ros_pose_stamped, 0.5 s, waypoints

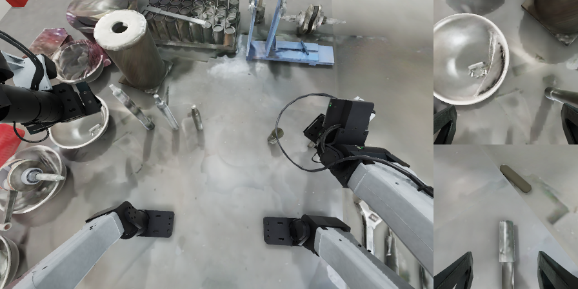R 284 -313 80, 54 -45 -71, -64 -77 -1, 61. L 267 355 192, 44 22 -87, 42 -91 -2, 97. Camera 77 -5 540, 31 4 -95, 5 -100 -2
right_pose: {position: {x: 0.2843, y: -0.3133, z: 0.0795}, orientation: {x: 0.868, y: -0.317, z: 0.360, w: 0.128}}
right_gripper: {position: 0.0605}
left_pose: {position: {x: 0.2669, y: 0.3554, z: 0.1920}, orientation: {x: -0.944, y: -0.207, z: -0.248, w: 0.064}}
left_gripper: {position: 0.0971}

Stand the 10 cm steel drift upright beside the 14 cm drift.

right_pose: {position: {x: 0.2843, y: -0.3134, z: 0.0795}, orientation: {x: 0.868, y: -0.318, z: 0.360, w: 0.129}}
right_gripper: {position: 0.0603}
left_pose: {position: {x: 0.2710, y: 0.3573, z: 0.2006}, orientation: {x: -0.938, y: -0.205, z: -0.270, w: 0.067}}
left_gripper: {position: 0.0977}
